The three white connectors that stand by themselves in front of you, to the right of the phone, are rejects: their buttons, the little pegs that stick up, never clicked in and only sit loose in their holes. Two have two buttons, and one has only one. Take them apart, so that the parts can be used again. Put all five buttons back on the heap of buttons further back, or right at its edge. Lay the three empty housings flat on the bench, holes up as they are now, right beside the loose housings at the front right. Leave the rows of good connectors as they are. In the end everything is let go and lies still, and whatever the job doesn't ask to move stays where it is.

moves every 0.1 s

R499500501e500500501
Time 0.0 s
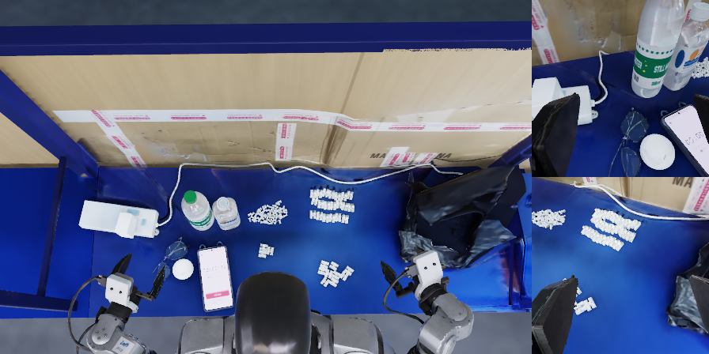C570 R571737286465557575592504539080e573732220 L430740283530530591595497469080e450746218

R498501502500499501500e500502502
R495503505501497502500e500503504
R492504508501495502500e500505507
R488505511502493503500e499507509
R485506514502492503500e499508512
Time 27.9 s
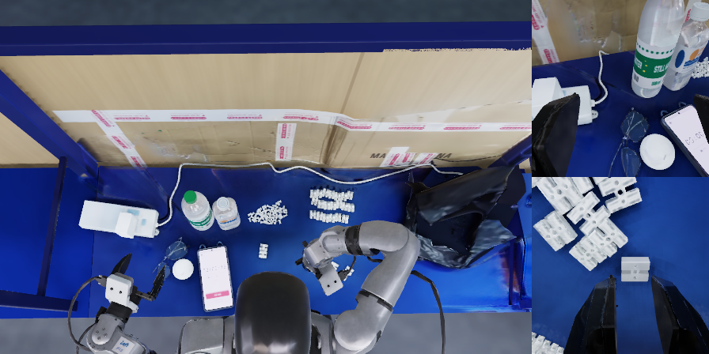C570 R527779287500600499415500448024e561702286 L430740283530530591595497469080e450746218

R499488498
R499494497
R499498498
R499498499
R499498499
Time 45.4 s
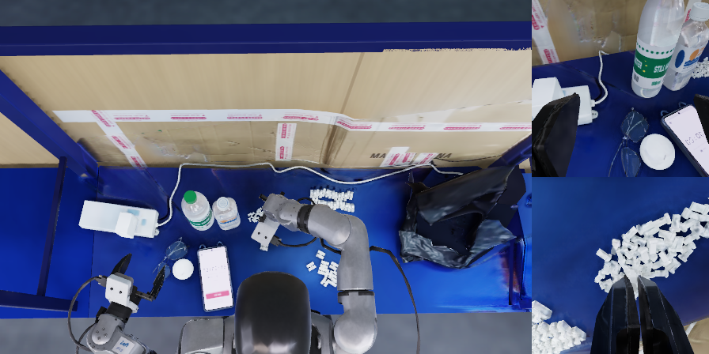C570 R504777320499598519412490547004e535703292 L430740283530530591595497469080e450746218

R500499500500500500510
R500499500500500500510
R500497500500499500521
R499496500500499500515
R499496500500499500508
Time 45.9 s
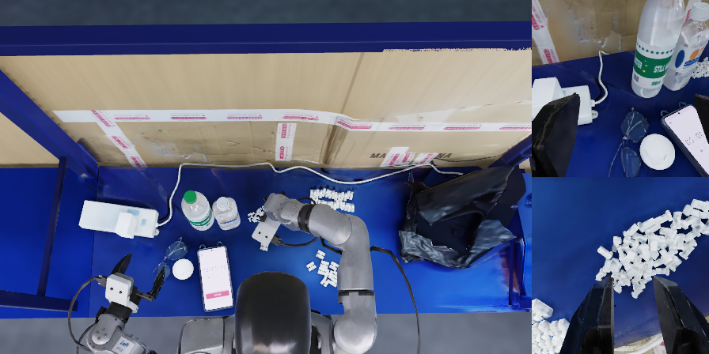C570 R504777321499598519412490547027e535703292 L430740283530530591595497469080e450746218

R498497500
R498498500
R498498500
R498498500
R498498500
hold
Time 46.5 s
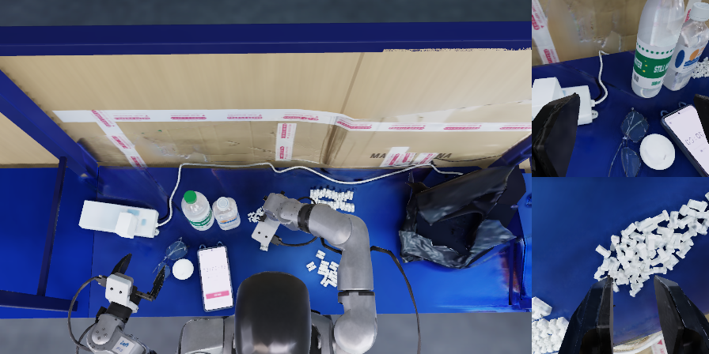C570 R504776321499598519412490546028e535702292 L430740283530530591595497469080e450746218

hold
hold
R493502485496495499500e498501500
R481505452487482498500e496502500
R474505426481470497500e494503500
R478502430483470497500e494504500
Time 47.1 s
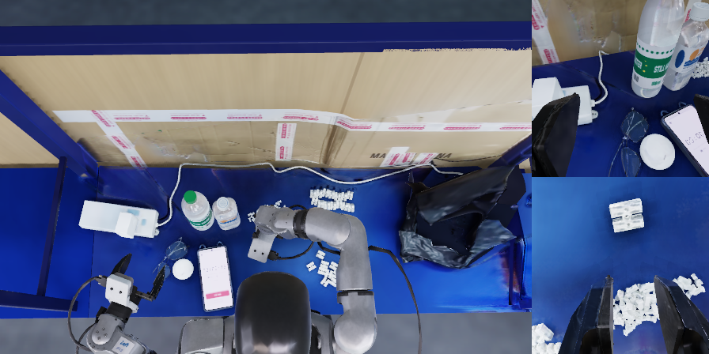C570 R498777305499600504404498527028e534702292 L430740283530530591595497469080e450746218

R489501458490482498500e497503500
R496501483496493499500
R499502494
R499502496
R499502497
R499502497
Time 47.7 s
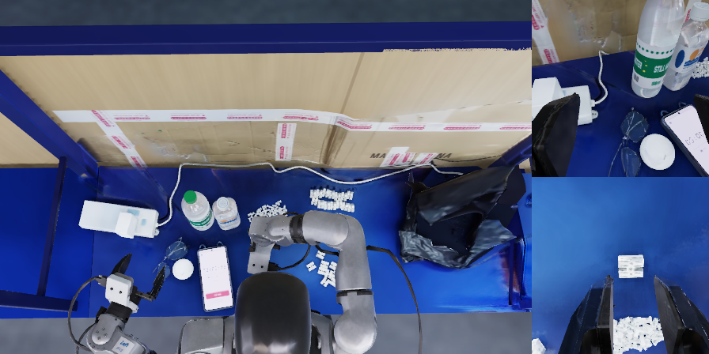C570 R496777298500600499402500517028e533703292 L430740283530530591595497469080e450746218

R499501497
hold
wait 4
R501504501
R501507501
R502508502
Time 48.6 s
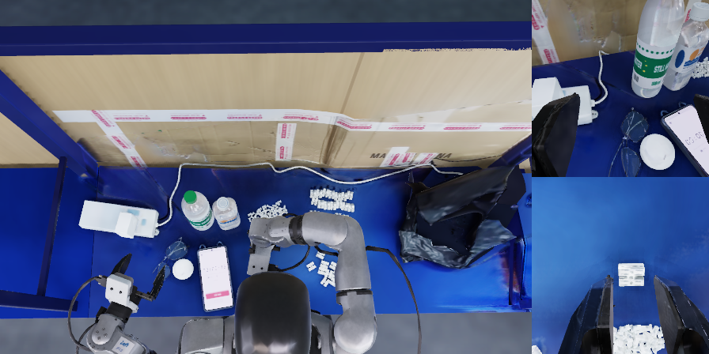C570 R496778297500600498401501517028e533704292 L430740283530530591595497469080e450746218

R503508503
R502507502
R501506502
R502505502
R502503501500500500486
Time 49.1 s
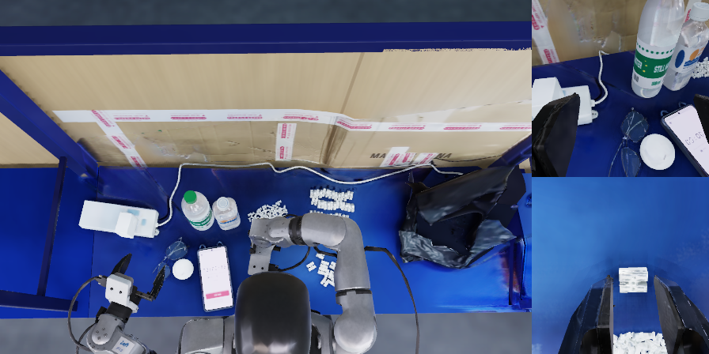C570 R497781298500600498401501517025e533706292 L430740283530530591595497469080e450746218

R502502501500500500486
R501501501500500500493
hold
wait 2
R502495501
R502489501
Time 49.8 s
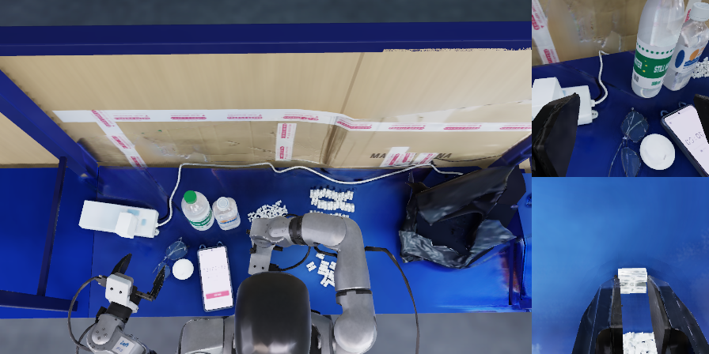C570 R497781298500600498401500517018e533706292 L430740283530530591595497469080e450746218

R501483500
R499486499
R498492498
R499497499
R499497501
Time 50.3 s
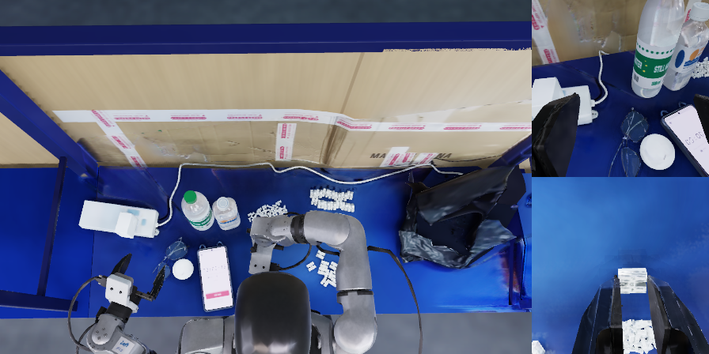C570 R497777298500600498401500516018e534703292 L430740283530530591595497469080e450746218

R499497501
R499497500
R499498500
hold
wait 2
R504500502501501500500e503499500
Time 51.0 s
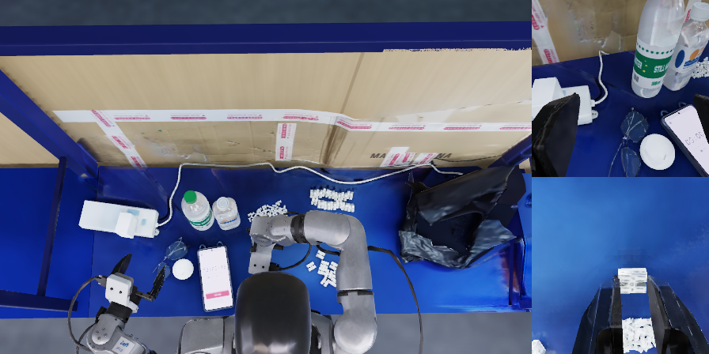C570 R497777298500600498401500517018e535703292 L430740283530530591595497469080e450746218

R515501505501504500500e510497500
R530502509502509499500e521494500
R546504509501513498500e530491498
R557505504501517498500e538490495
R564506497500519499500e542489491
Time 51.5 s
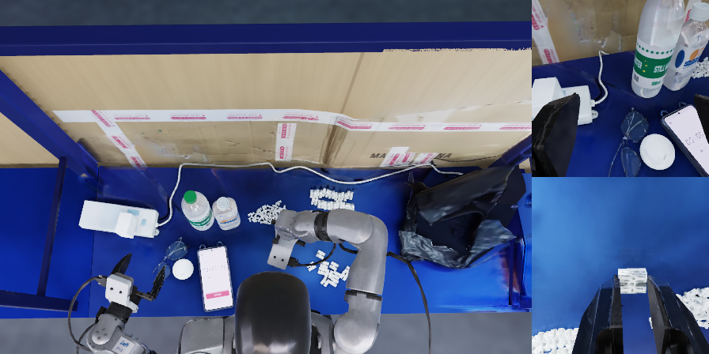C570 R514777303501600501407500536018e546699291 L430740283530530591595497469080e450746218

R566506489499521499500e544489486
R563506480498521499500e541490482
R555505475498521500500e537491480
R544504472497518501500e531493480
R532503474497515501500e523495483
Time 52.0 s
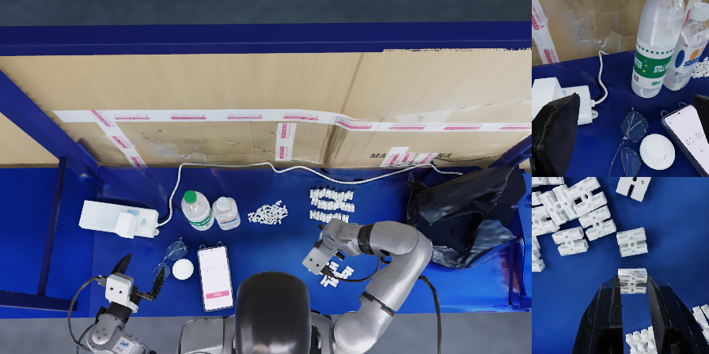C570 R538777297500600501422500563018e563694284 L430740283530530591595497469080e450746218

R520503480497509501500e514497489
R510503488498504500500e506500495
R504503493
R502503495
R502503496
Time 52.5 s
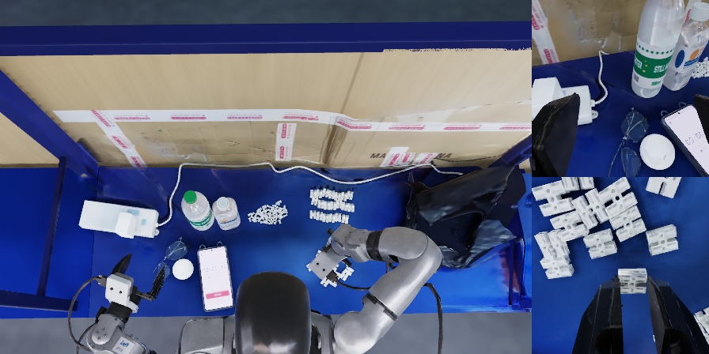C570 R542777293499600500428499569018e567693281 L430740283530530591595497469080e450746218

R502503496
R502503496
R502502496
R502502497
R501501498
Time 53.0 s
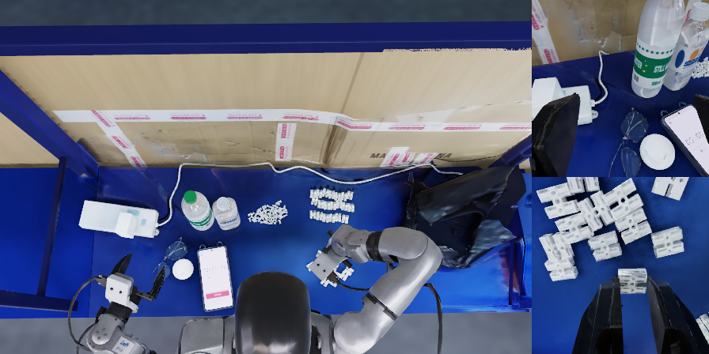C570 R543778292499600499428500569018e567694281 L430740283530530591595497469080e450746218

hold
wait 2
R499505500
R499509500
R499509501
R500505504
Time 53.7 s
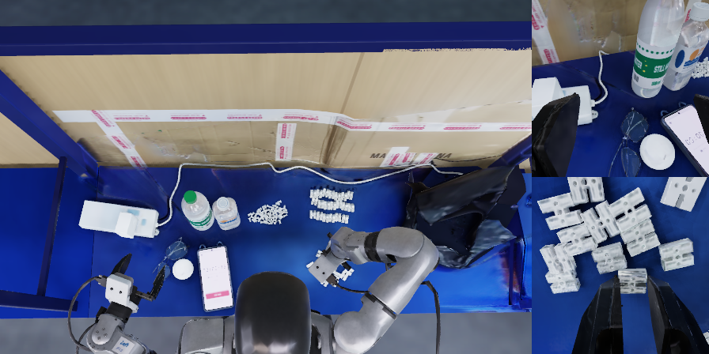C570 R543780291500600497428502569018e566696282 L430740283530530591595497469080e450746218

R500502504501500500506
R499501503501499500506
R499500502
R499500502
hold
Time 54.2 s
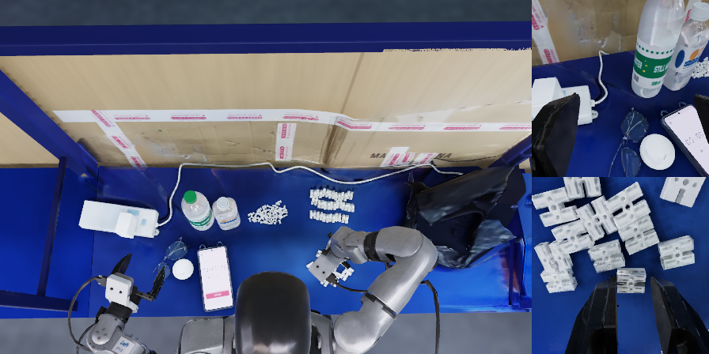C570 R543781292500600498428501569023e566696282 L430740283530530591595497469080e450746218

hold
R499494501
R499488500
R499487501
R499486499500500500517
R499485498499501500517
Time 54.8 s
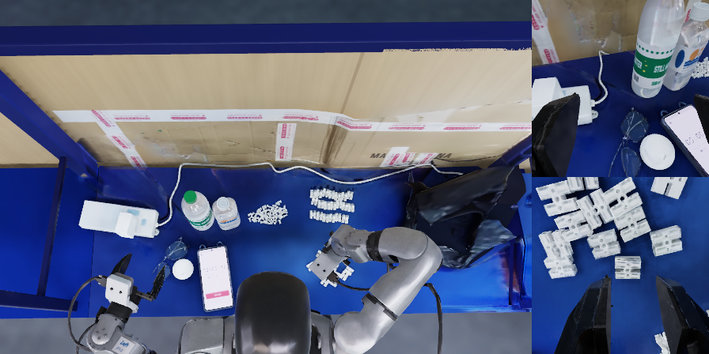C570 R543776293500600500427500569035e567693281 L430740283530530591595497469080e450746218

R499483499499501500509
R499483498
R499485498
R499491497
R498497498
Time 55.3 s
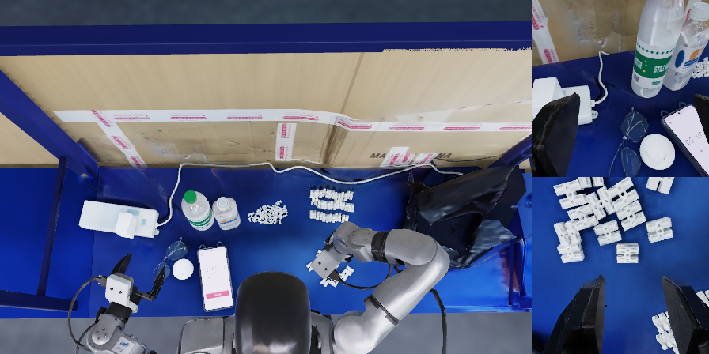C570 R543771293500600499428501569040e569689278 L430740283530530591595497469080e450746218

R498499499
Re503502498
Re503502498
hold
hold
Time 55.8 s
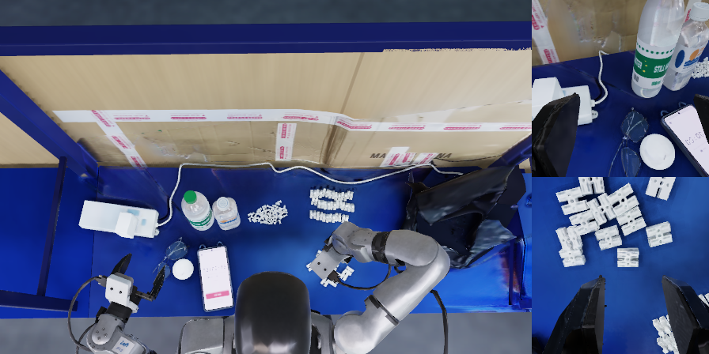C570 R542771292500600498428501569040e569690278 L430740283530530591595497469080e450746218

hold
hold
hold
hold
hold
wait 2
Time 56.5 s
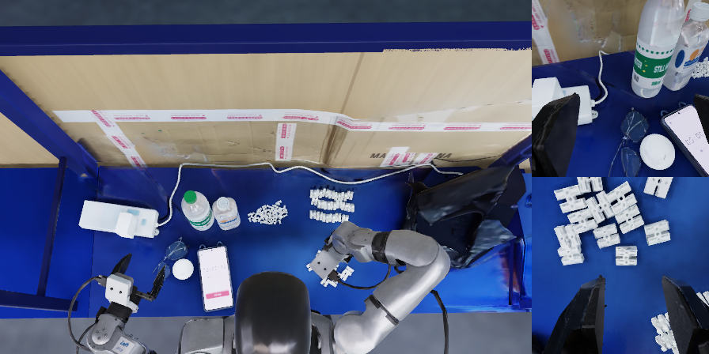C570 R542770293500600499428501569040e569690278 L430740283530530591595497469080e450746218

hold
hold
hold
hold
hold
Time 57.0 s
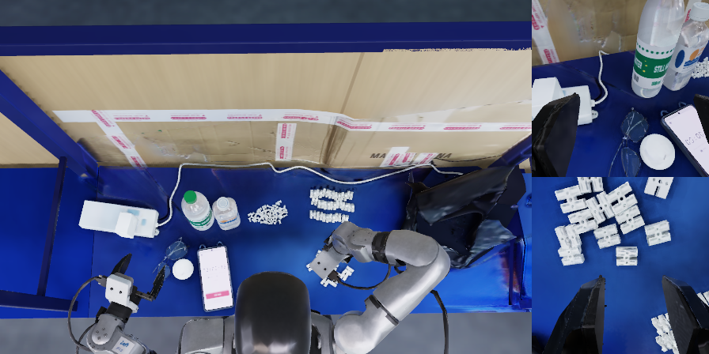C570 R542771293500600498428501569040e569690278 L430740283530530591595497469080e450746218

done
